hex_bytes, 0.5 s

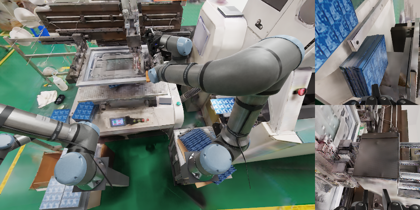R -71 416 764, -68 26 68, -19 -96 19, 24. L -708 839 397, 46 44 77, 22 -90 38, 0. Camera 998, 2 83 56, 100 -2 0

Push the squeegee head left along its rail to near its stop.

87680B8587FF8247F8B94800800800800800800FFF
